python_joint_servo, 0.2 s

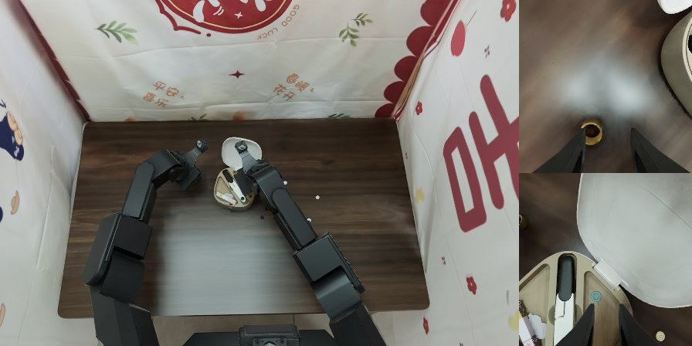R joints -39 -4 32 -67 -18 -2 68, 572 42 79, 48 31 -82, 51 -86 -2, 19. L joints 51 -22 -40 47 41 -39 -62, 590 196 36, 24 -31 -92, -75 -66 2, 35. Camera 56 24 1254, 40 -2 -91, -2 -100 1
right.servo_j([-0.679, -0.066, 0.562, -1.169, -0.319, -0.027, 1.182])
right.gripper.move(0.019)
left.servo_j([0.885, -0.380, -0.707, 0.816, 0.713, -0.674, -1.081])
left.gripper.move(0.035)

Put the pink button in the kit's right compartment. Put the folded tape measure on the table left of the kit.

right.servo_j([-0.623, 0.088, 0.546, -1.336, -0.378, 0.006, 1.232])
right.gripper.move(0.020)
left.servo_j([0.922, -0.409, -0.702, 0.864, 0.747, -0.776, -1.139])
left.gripper.move(0.036)
